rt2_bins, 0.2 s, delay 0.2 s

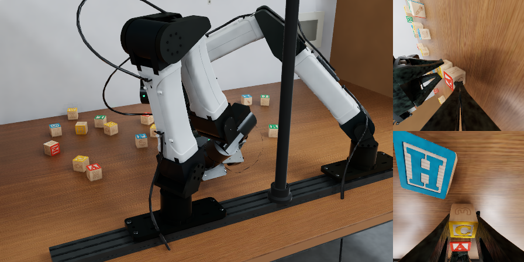R 262 111 26, -1 -2 -100, 1 -100 2, 29. L 189 114 25, 75 3 -66, -66 -3 -75, 0. Camera -704 541 548, 83 -40 -39, -44 -90 0

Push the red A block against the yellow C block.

0 128 128 128 128 128 128 210 132 128 128 129 129 128 255
